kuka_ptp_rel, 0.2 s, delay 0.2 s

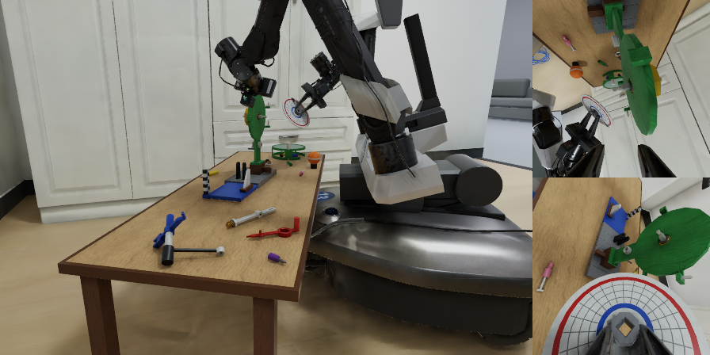R joints 35 66 -5 -36 -12 -84, 229 -219 528, 66 34 -67, 67 13 73, 22. L joints -31 104 -58 -19 -51 -127, 319 16 589, 1 -95 -30, 98 -6 21, 30. Camera 76 1048 600, 21 -95 -25, -98 -21 0

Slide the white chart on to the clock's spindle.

R: PTP_REL {A1 5.36, A2 6.37, A3 -0.20, A4 -7.68, A5 -5.36, A6 -6.64}
R: GRIP(0.0)
L: GRIP(29.9)
